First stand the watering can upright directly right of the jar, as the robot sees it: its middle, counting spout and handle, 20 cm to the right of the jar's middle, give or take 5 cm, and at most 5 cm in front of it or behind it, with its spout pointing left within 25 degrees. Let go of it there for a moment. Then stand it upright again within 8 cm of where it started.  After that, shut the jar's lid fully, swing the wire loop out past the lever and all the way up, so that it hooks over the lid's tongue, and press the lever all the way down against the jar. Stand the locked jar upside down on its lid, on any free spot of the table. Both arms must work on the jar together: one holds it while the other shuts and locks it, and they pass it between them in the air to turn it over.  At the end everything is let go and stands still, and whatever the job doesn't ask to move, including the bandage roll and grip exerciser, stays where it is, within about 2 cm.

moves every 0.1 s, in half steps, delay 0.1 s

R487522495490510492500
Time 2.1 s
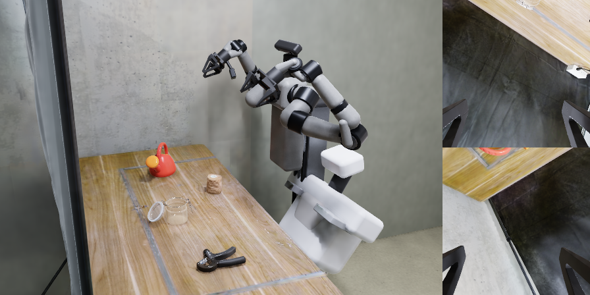C520 R480600763426562472500459409089e551632828 L525599644424559472558542430089e620632639

R473546492480518484500
R466564489478522479495
R466560494476524478495
R467558490476522478495e505518498
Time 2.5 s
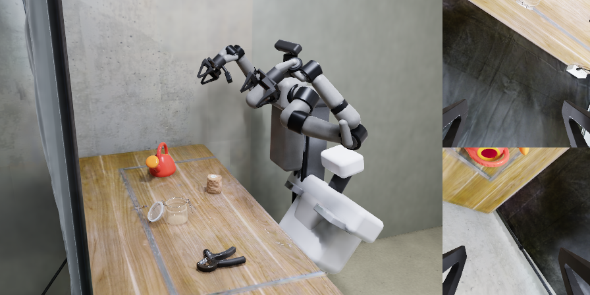C520 R475608761430566472484448416086e553634828 L525599644424559472558542430089e620632639

R467560490476522478500e503516497
R469552491476522483500
R469550493478522483500
R467562490478522479494
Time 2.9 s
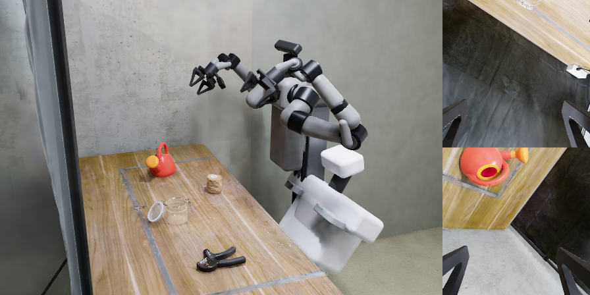C520 R468619759436571471463438431083e553635828 L525599644424559472558542430089e620632639

R469562486478522479494
R469562486478522479495
R469562486478520479500
R469560486479520482500
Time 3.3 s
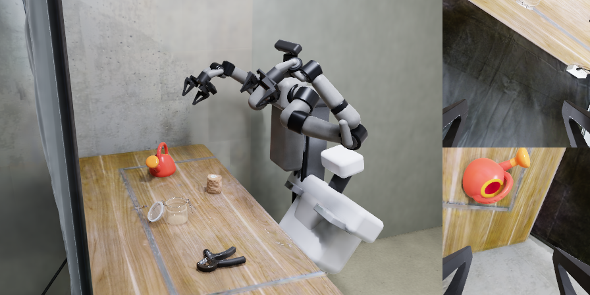C520 R461630757442575468443434450076e552632829 L525599644424559472558542430089e620632639

R471558487479522482500
R471558487478520479494
R471558485476520478494
R467556490476522478494
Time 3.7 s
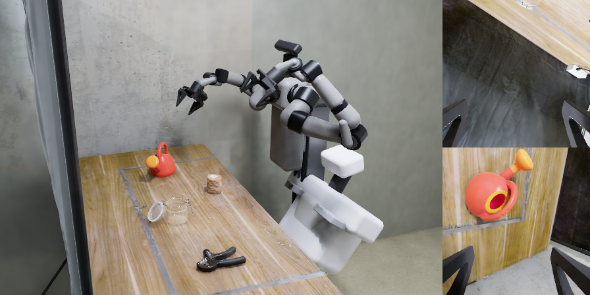C520 R455642755448577464428437470071e547630829 L525599644424559472558542430089e620632639

R467554490477522481500
R467552490477522481500
R466552489477522481500
R465544491478520483495
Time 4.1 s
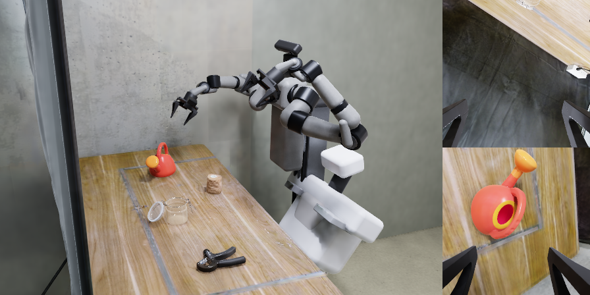C520 R449654752454578458416446493067e540627829 L525599644424559472558542430089e620632639

R471534491483518487495
R477526494487514489500
R486514497494508493500
R487510500495506496500
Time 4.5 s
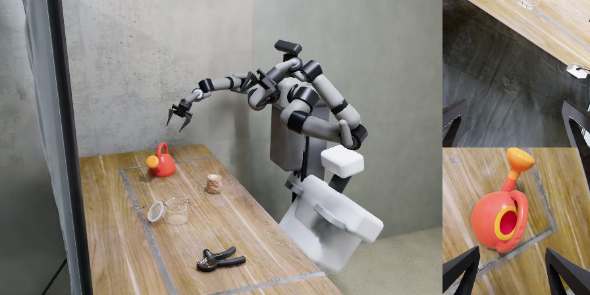C520 R444662751457577454411455508062e534624828 L525599644424559472558542430089e620632639

R488512498493508495500
R485514499491508495500
R489510496493506495500
R488508498494506498500
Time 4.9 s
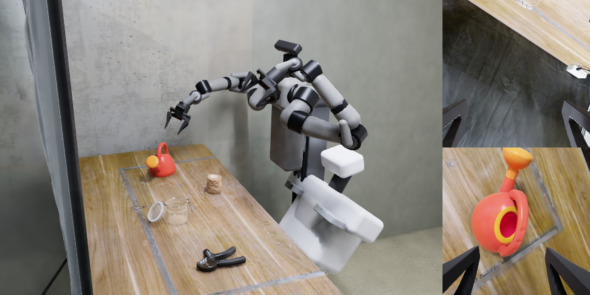C520 R442665751458577452410460515062e531622828 L525599644424559472558542430089e620632639

R491508497494504498500
R490510498495504496500
R490508498497504497500
R494502498
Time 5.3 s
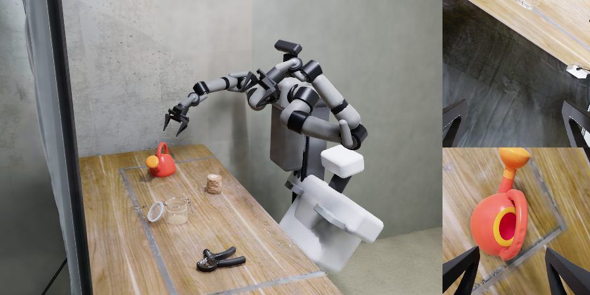C520 R440667750459577451409463519062e530621827 L525599644424559472558542430089e620632639

R497496497
R496496499
R498496499
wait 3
R480516484
R465536468497502501500
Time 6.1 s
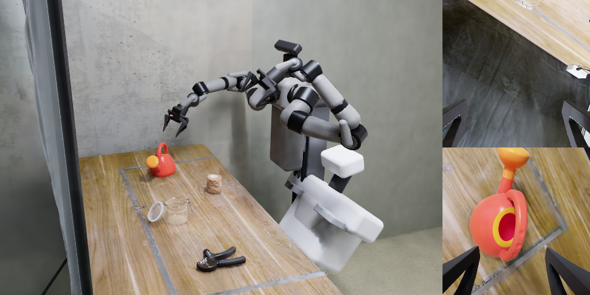C520 R439668749458576451409463520062e528620826 L525599644424559472558542430089e620632639

R463546463
R477532470e446452472
R486536480e453454472
R483522477
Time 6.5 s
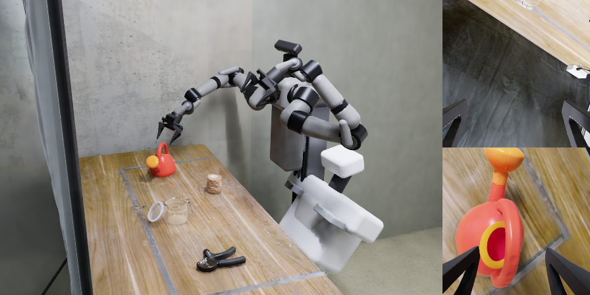C520 R433677744458576451409464522062e517612821 L525599644424559472558542430089e620632639

R478510473
R486520486
R497528490e473472475
R497524490e473468475
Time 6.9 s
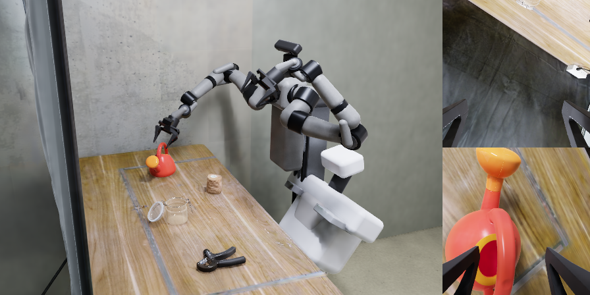C520 R429679740457575450410463522062e511607817 L525599644424559472558542430089e620632639

R493512491
R488498485
R492508493
R496516492e481478476
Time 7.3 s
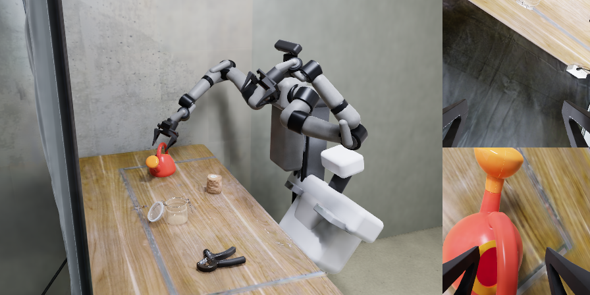C520 R428681739457576451410463521062e507603813 L525599644424559472558542430089e620632639

R500516496e481474476
R500506500504500500460
R498498499502500501460
R501502498500500500460
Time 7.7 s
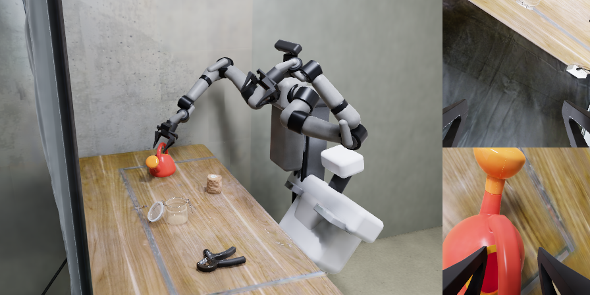C520 R428683738457576451410463521037e505600810 L525599644424559472558542430089e620632639

R503504499501500498473
R502504501501500498483
R501502503500500500483
R499502502500500500483
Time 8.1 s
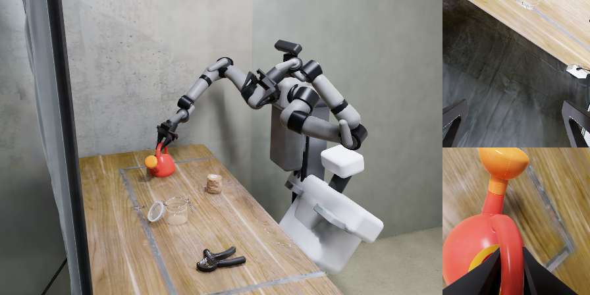C520 R427683738457576451410463521017e505599809 L525599644424559472558542430089e620632639

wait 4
R504462484500496500490
R505424470500492500490
R509432441499486502490
R507460424499482504490
R518496423501480498490
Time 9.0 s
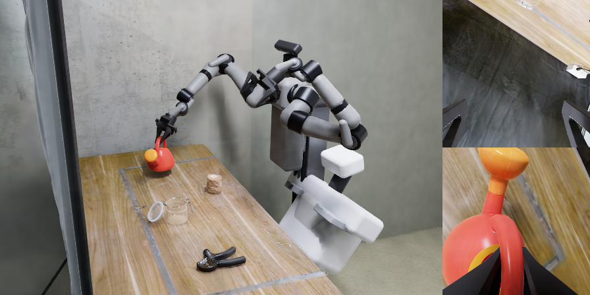C520 R428673731459576449409462516017e505595808 L525599644424559472558542430089e620632639

R514508456501488496490
R511504453501486498490
R511500436498484499490
R517498419498480499490e475480442
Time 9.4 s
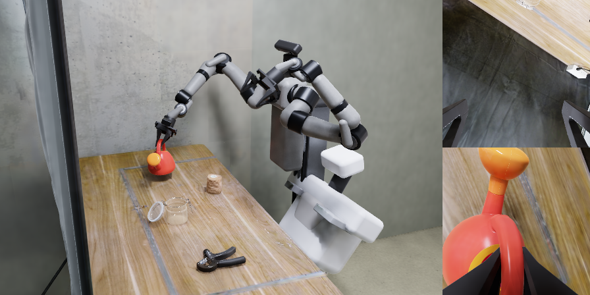C520 R430673720465576445407463506017e501593801 L525599644424559472558542430089e620632639

R514502450501486498490e484480458
R511502453502486501490
R507496441499484502490
R514496422498480499490
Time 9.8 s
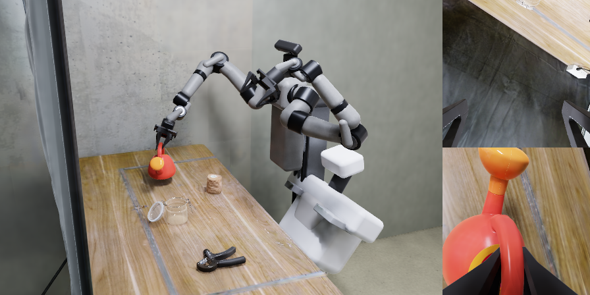C520 R432673709471576442407462497017e497591793 L525599644424559472558542430089e620632639

R517504449499486497490
R513506454501488498490
R512502438501484498490
R517498419500480500490
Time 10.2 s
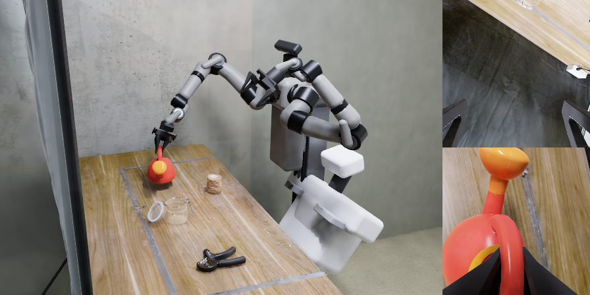C520 R433673698477576440408463488017e494592785 L525599644424559472558542430089e620632639

R517502449498486499490
R515512454499488497490
R513516447501486498490
R514514439500484500490
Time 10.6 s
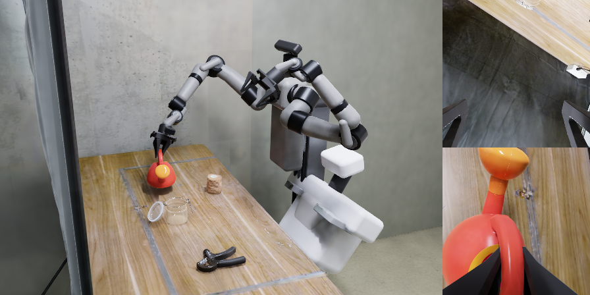C520 R435674687483576438410462479017e492593778 L525599644424559472558542430089e620632639

R517508459499488497490
R509520482e495524492
R504526489e496532499
R503530491
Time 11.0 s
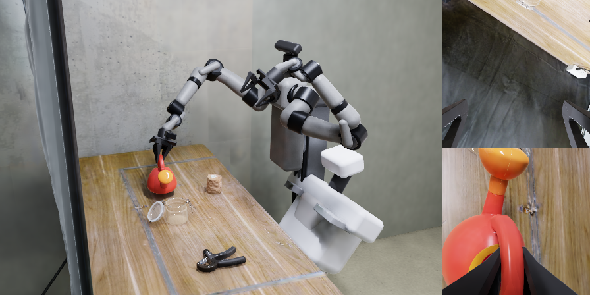C520 R437677680487576436411463474017e491597772 L525599644424559472558542430089e620632639

R503520497
R505516498
R503514499
R501512498
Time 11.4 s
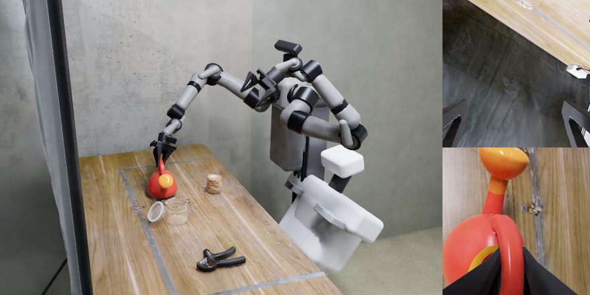C520 R437681679488576436411463474017e490602773 L525599644424559472558542430089e620632639

R503516499
R503516499
R503516499
R503512499
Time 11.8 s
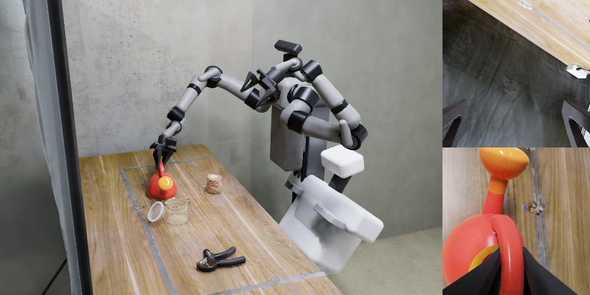C520 R437683679487575436411463474017e490604773 L525599644424559472558542430089e620632639

R504510501
R506510502
R506510502
R506510502
R506510502
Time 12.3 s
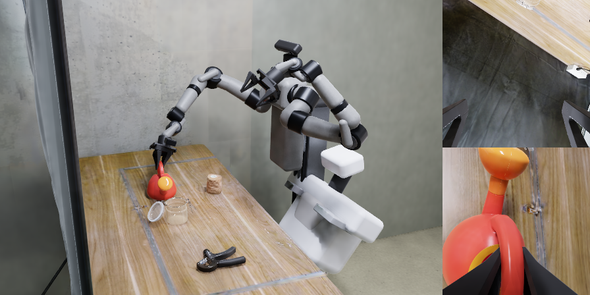C520 R437683679487575435411462474017e490605773 L525599644424559472558542430089e620632639

R506508502
R506508500
R504506500
R504504500
R504506501500498500540
R504506500500498500540
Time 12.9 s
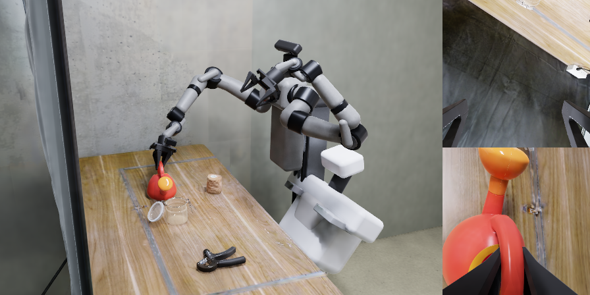C520 R437683678487575436411462474020e490606773 L525599644424559472558542430089e620632639

R502504501500498500540
R499494497500498500520
R501496498502498501506
hold
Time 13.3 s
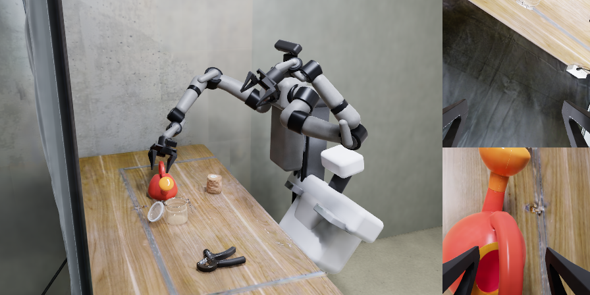C520 R437684679488576436411463473062e490606773 L525599644424559472558542430089e620632639

hold
hold
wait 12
R500500500498500499460
R500500500498500499460
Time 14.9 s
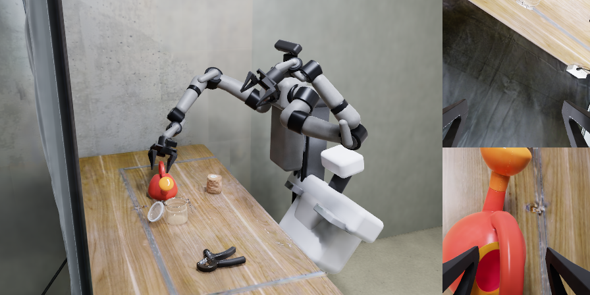C520 R437684679488576436411463472056e490606773 L525599644424559472558542430089e620632639

R496496499498502499460
R496496500498502499471
R496496500499502502483
R494496500499502502484
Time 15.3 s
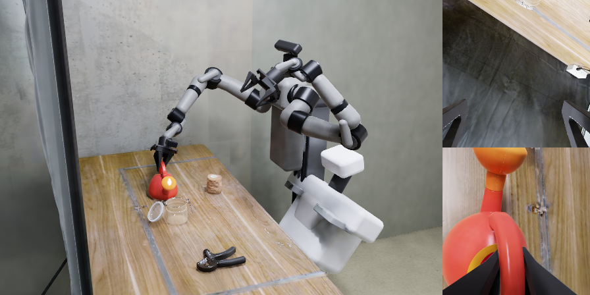C520 R438685679489576436411463472017e490606773 L525599644424559472558542430089e620632639

R498498499500500500484
R495474509500502500490 L481522495497502497500
R495450519500506500490 L462546492495506496500
R491430524499508502490 L454562492494508493500
R487444512497504503490e506456513 L474540497496506494500
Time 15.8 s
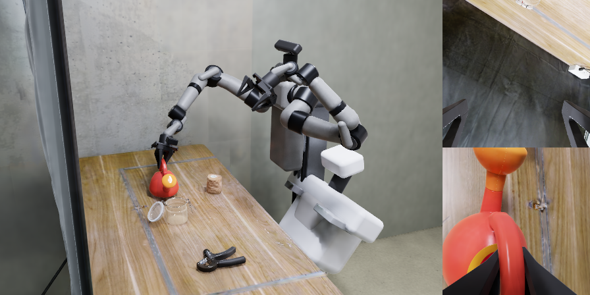C520 R438681682488577438411464473017e491603775 L520604642424559472557540428089e620633638

R488470532497508501490e506464519 L472538496496506494500
R489490558500516500490 L460548494493508495500
R490492569498520499490 L453564493493508491500
R483488547499514502490 L473538499496506494500
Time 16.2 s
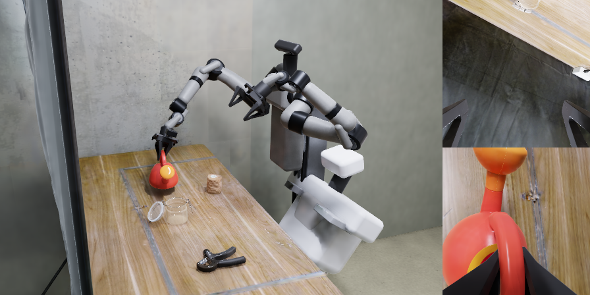C520 R437676689484577438409464480017e492597781 L513613640425561473556535425089e620632637

R483484545499512502490 L472538500495506496500
R486488556499516502490e514478533 L462548494495506496500
R484490573499520502490e517476540 L455568496495508492500
R485488546499512504490 L473538499496506494500
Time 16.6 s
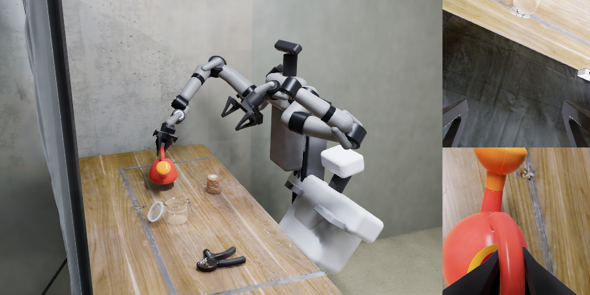C520 R434676701477577441407464489017e495595788 L506622639426562474554530421089e618631635

R488482538497512503490 L475540499496506494500
R484486554499516502490 L463550495495508496500
R481492574499520502490 L458566493494508493500
R485492548499512502490e512484519 L477540500496504494500
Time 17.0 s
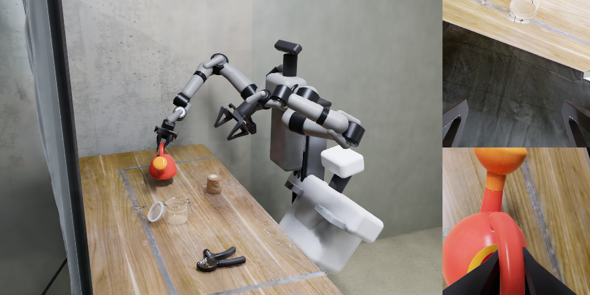C520 R432675711471577443407464499017e498593795 L499631637427563474551525418089e616628633

R489490543499512502490e513480517 L477540500496504494500
R488484551499514504490 L467552496495506496500
R487486565499518504490 L463570497495508492500
R485492548499514502490 L477542498498506495500
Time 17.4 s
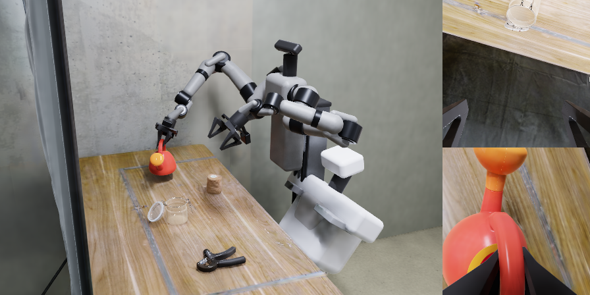C520 R431675722466577446407464508017e501591800 L493641637428565475548520415089e613625630

R488494538499510502490 L477540498497506497500
R489498547499512502490 L472554496495506496500
R485502565499516502490 L469574497495508492500
R491502541499510502490 L482546502496506494500
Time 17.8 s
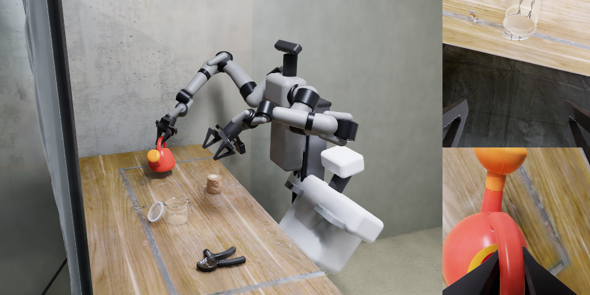C520 R428675733461577449408464517017e504592806 L488651636429566476545516412089e609623628

R494504515500504504490 L481544499495504496500
R496510505500502504490 L475556497495506496500
R497522509 L473576499495508492500
R498518506 L484548503496506494500
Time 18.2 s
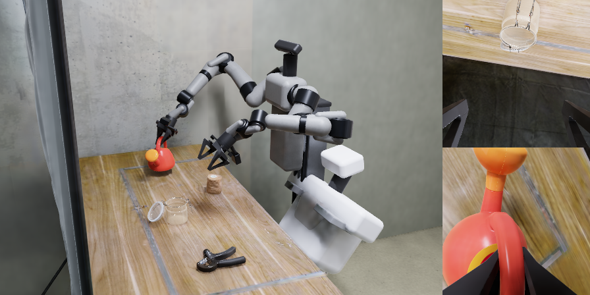C520 R428678738458576451409464521017e505594808 L483661635430568476543511410089e603620625

R494518504 L484544503495506496500e469474484
R493522502 L477558500495506496500e456466482
R494524500 L471550502492508497500
R498518499 L472520500491508501500
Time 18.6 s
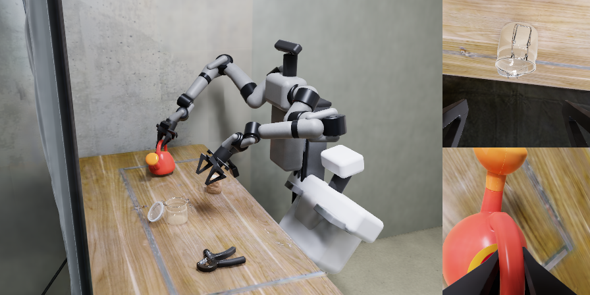C520 R428682738458577451409464521017e504596808 L480674635433570476540507409089e597617623

R496504500e492490486 L486534497495504496500
R492496499e492484486 L489542500498504495500
R492492499 L489540500498504495500e459468496
R494494498 L491530501e462466494
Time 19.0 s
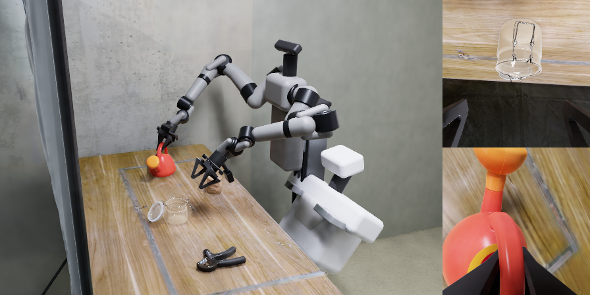C520 R428685738459577451409464520017e503596806 L477680634433570476538504407089e589613622

R494494500 L489514500496504499500
R494494500 L483500505495506502500
R496494500 L491512501
R496496500e495486490 L492514499e474476501
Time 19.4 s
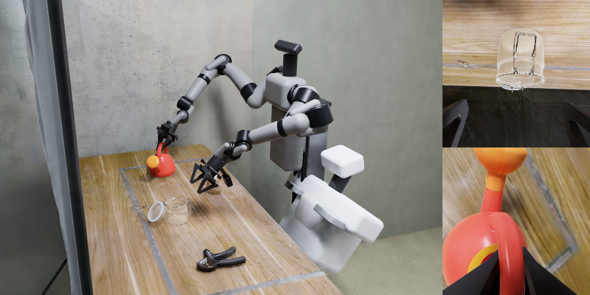C520 R428684738458576451409463520017e503596806 L475683635434571476536502407089e584608621

Re495486490 L496518500498502499500e471474502
L494512500
L489498502
L497500501
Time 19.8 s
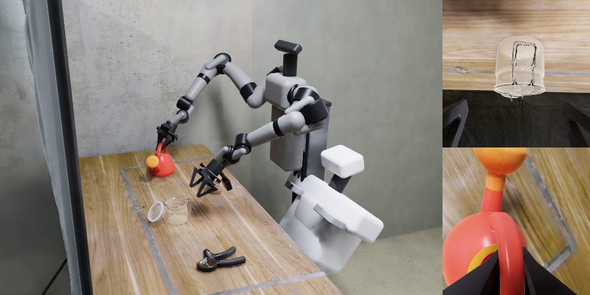C520 R427684738458576451409463520017e502594805 L475687634434571476535501406089e580605622

L498498499e493488502
L497498501e493488502
L497498501
L497496503
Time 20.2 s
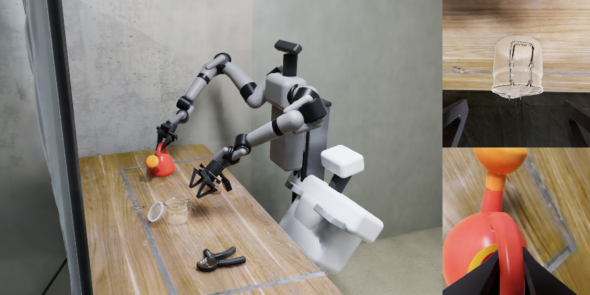C520 R427684738458576451409463520017e502594805 L474687634434571475536500407089e579604622

L499498504
hold
hold
hold
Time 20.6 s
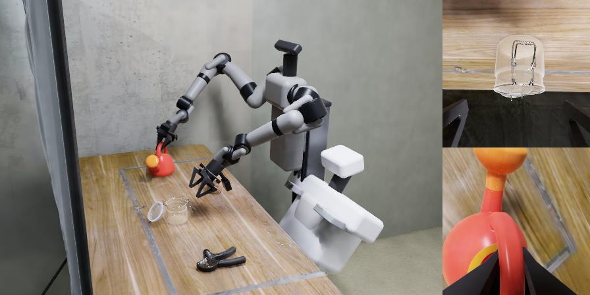C520 R427684738458576451409463520017e502594805 L474687634434571475535501406089e579604622

hold
hold
hold
hold
R500500500500502500540 L478514485501504498500
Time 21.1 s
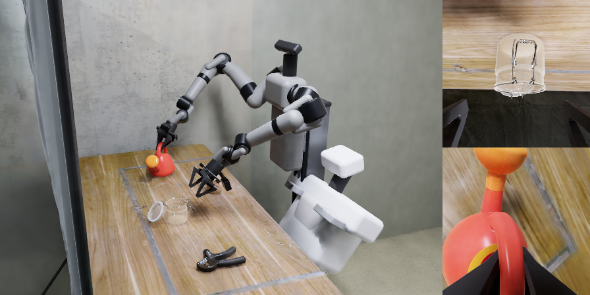C520 R427684738458576451409463520017e502594805 L474686634434571475535500406089e578604622

R500500500500502500540 L455530473501508498500
R502500501501500498537 L453532466498506499500
R504502501501500498516 L463544484e427490520
L462552488e418494525
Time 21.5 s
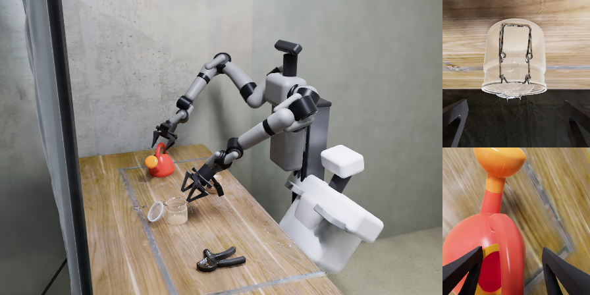C520 R427683738457576451410462521057e503594805 L465690629432570478531500405089e569603624

R516482514 L465548485
R528458529 L472542490
R529444530 L479538494e454512519
R514452514 L484524498e461500518
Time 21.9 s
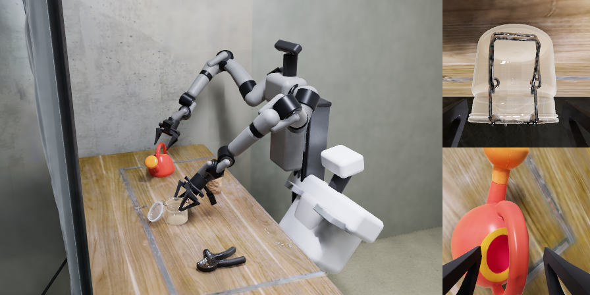C520 R430680743458577452409464522058e506591809 L459698627432571479530500405089e557604628

R514462509 L497514497499502497460
R519470513 L500502496500500500460
R519472513 L503502492500498500460
R511470506 L503502492500498500460
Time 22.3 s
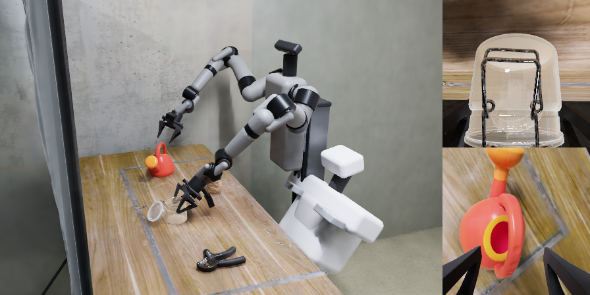C520 R433673746457576452410464522058e511587813 L457700628433571480529500404079e553604630

R509476503e513474500 L503502492500498500460e492492505
R509484503e510476497 L503502492e489490507
R510486502
R510486502
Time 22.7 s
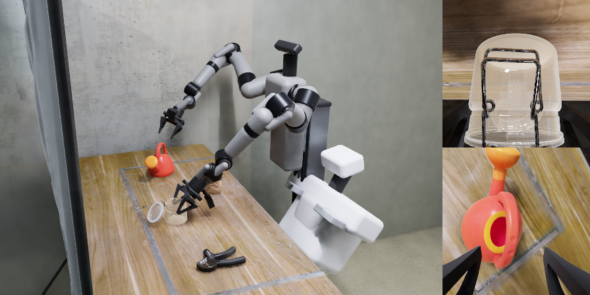C520 R435669749457576452410463523058e514583814 L457700626433571479530500405079e552603630

R513488500
R511488500
R510492497
R506496496
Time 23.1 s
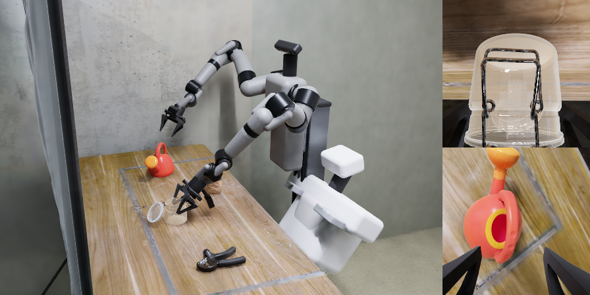C520 R436667750456576452410463523058e516580814 L457700626433571479530500405079e552603631

R506500496
R506502496
R506502496
R506502496
R505502498
hold
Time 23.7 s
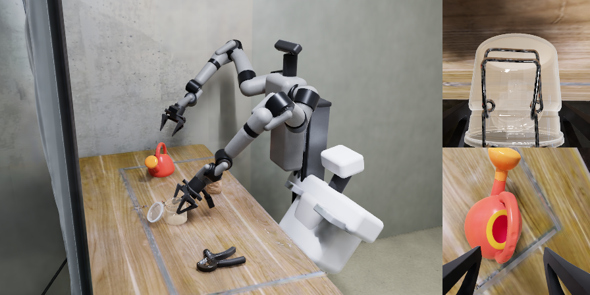C520 R436666749457576451410463522058e516579814 L457700626433571479530500405079e552602631

hold
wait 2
R507490488492494499500 L500470500
R515480478484488498500 L500440500
R515474476479488499500 L492416497
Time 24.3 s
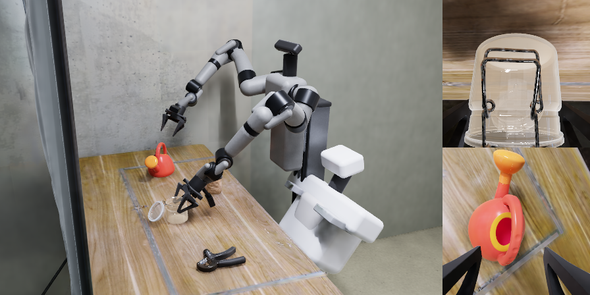C520 R438666748459575448409465520058e517579814 L458698628433572480529501404079e552600631

R508480484485494501500 L492438488
R508478484483492500500 L500446500505494498490
R513474477479488499500 L512444515514492490490
R513474477477488498500 L507434522515492493490
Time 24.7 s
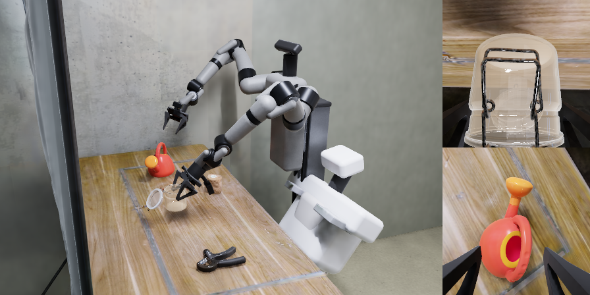C520 R442662743465568435407468517058e518579816 L458686628435574481531503405079e556592630

R511466476473488499500 L496424522521490495490
R517462472469484497500 L499432536529486490490
R519460466467482496500 L506446543533486486490
R519462466467482496500 L506450543532486488490e516488497
